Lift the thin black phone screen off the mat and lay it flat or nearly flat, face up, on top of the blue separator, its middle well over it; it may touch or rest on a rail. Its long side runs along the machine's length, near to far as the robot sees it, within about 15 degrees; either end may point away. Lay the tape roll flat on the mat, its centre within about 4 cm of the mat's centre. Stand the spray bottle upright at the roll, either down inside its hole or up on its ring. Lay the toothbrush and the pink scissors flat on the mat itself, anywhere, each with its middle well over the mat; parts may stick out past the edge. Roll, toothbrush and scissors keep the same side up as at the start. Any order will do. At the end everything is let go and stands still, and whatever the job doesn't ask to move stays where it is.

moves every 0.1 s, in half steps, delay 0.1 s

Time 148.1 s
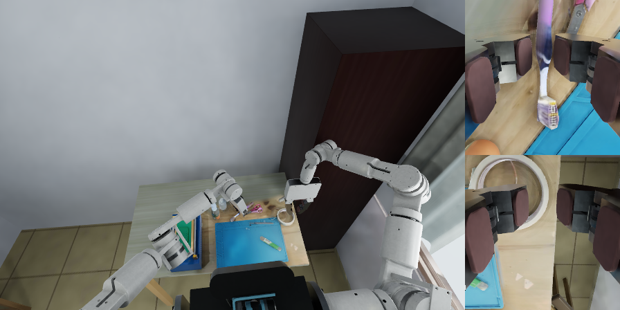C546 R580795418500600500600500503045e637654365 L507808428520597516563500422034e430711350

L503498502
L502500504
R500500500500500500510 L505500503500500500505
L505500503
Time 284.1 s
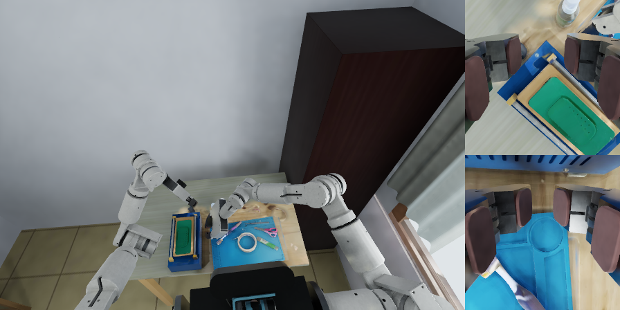C546 R460805398464592517498481598039e566658359 L442752413520596522573500431058e394714351

hold
hold
R500500500500500500506
R500500500500500500505
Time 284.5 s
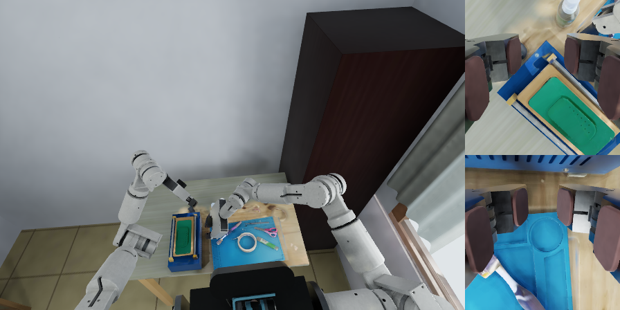C546 R460805398464592517498481598043e566658359 L442752413520596522573500431058e394714351

R500502500
hold
R500504500500500500509
R500504500
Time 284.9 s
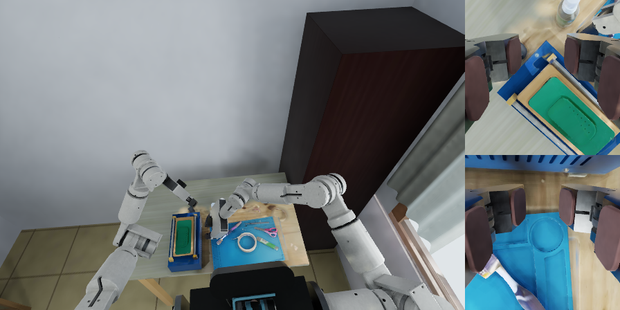C546 R460805398464592517498481598043e566659359 L442752413520596522573500431058e394714351

R500504500
R500504500500500500511
R500504500
R500504500
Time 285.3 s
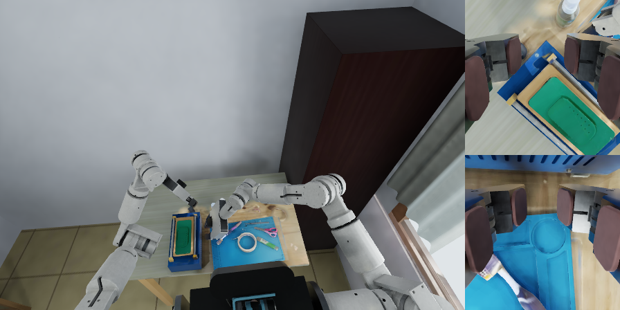C546 R460805398464592516498482598037e566659359 L442752413520596522573500431058e394714351

R500506500500500500508
R500504500500500500506
R500504500e492496494
R500504500500500500505e490496493
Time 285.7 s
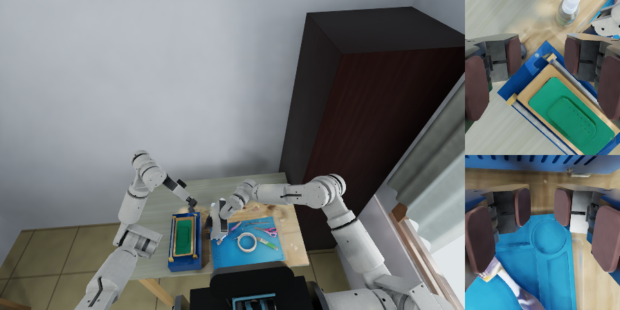C546 R459806398463592516498482598039e566660359 L442752413520596522573500431058e394714351

R499504504501500498505
R500506500
R500504500500500500507
R504506501
